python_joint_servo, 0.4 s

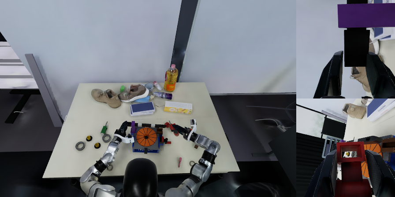R joints -66 -55 -9 52 111 89 -3, 372 -160 229, 55 82 -16, 21 -32 -92, 33. L joints -35 44 -27 -13 45 23 -11, 410 128 160, 96 -28 -1, -1 0 -100, 26. Camera -84 -17 987, 66 2 -75, 7 -100 3
right.servo_j([-1.145, -0.957, -0.149, 0.909, 1.940, 1.562, -0.044])
right.gripper.move(0.033)
left.servo_j([-0.607, 0.774, -0.477, -0.228, 0.778, 0.400, -0.201])
left.gripper.move(0.026)

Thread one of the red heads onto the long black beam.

right.servo_j([-1.087, -0.734, -0.520, 1.047, 1.899, 1.484, -0.308])
right.gripper.move(0.000)
left.gripper.move(0.000)
